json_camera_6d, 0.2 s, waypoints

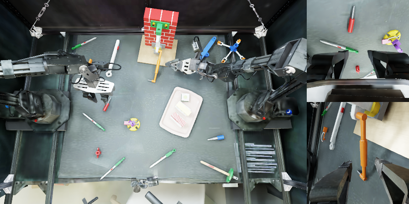R 75 -176 859, -81 -27 52, 55 -7 83, 31. L -221 -1 766, 5 52 85, 98 15 -14, 35. Camera 877, 1 -23 -97
{"right": {"position": [0.075, -0.176, 0.859], "rotation": [0.183, -0.961, -0.209, 0.554, -0.075, 0.829], "gripper": 0.031}, "left": {"position": [-0.221, -0.001, 0.766], "rotation": [0.201, -0.842, 0.501, 0.978, 0.148, -0.144], "gripper": 0.035}}

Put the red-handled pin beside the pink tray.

{"right": {"position": [0.077, -0.177, 0.861], "rotation": [0.187, -0.962, -0.201, 0.558, -0.065, 0.827], "gripper": 0.032}, "left": {"position": [-0.232, 0.002, 0.796], "rotation": [0.268, -0.830, 0.490, 0.962, 0.257, -0.091], "gripper": 0.035}}
